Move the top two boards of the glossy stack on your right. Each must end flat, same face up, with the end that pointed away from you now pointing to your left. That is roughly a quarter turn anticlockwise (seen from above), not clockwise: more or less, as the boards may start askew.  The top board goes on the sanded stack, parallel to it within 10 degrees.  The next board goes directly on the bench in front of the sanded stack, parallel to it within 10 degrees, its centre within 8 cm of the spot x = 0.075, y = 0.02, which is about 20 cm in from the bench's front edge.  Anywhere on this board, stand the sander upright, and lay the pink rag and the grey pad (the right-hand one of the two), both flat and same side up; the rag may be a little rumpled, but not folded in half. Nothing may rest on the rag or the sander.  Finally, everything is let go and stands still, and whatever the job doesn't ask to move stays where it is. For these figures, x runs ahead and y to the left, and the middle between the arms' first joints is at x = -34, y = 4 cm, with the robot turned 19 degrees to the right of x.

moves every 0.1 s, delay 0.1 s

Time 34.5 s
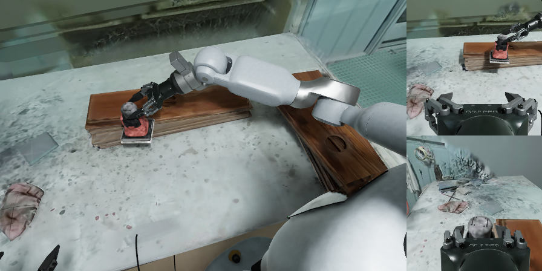C557 R435641368412542477474499597063e588618352 L415622269496557582600495508102e488587143

R498492500
R498495499
R499496499
R499497499
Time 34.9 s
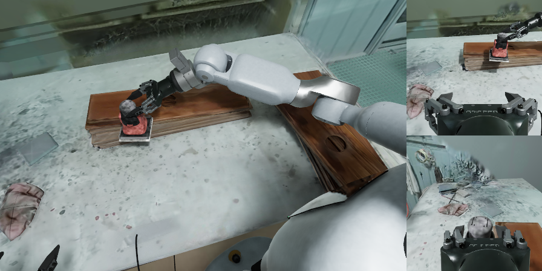C557 R435639368412541477474499597063e588618352 L415622269496557582600495508102e488587143

hold
hold
hold
R499500504500502500490e500500500
R496499517501506501490e499499500
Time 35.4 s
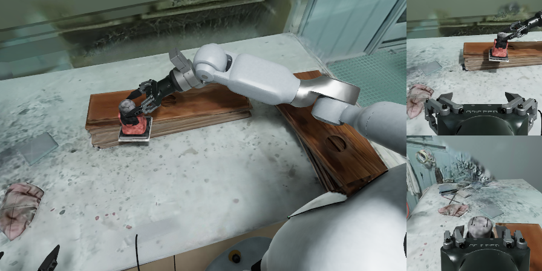C557 R435639368411540477474499597063e588618353 L415622269496557582600495508102e488587143

R493498535501511502490e498498501
R492498554500517502490e496496502
R494499570500522502490e494495503
R499500582501525502490e494494503
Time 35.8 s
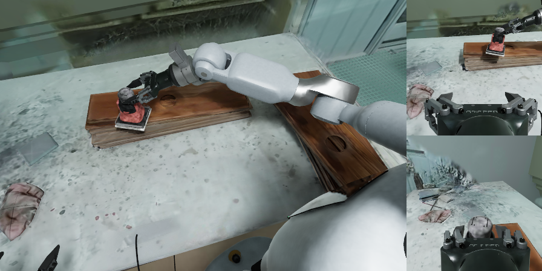C557 R432637384407537494493498600063e587617353 L415622269496557582600495508102e488587143

R506501589500528501490e493493503
R516503594500530500490e492492503
R526505593500530500490e493492503
R535506590500531499490e493492503
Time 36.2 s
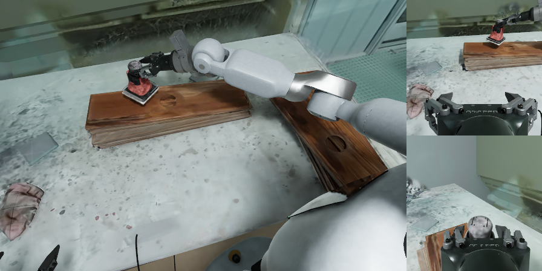C557 R436637420412536531533499595063e584614354 L415622269496557582600495508102e488587143

R542508584500530498490e493492503
R545508572500527497490e493492503
R545508560500524497490e494493503
R541507547500520497490e495494502
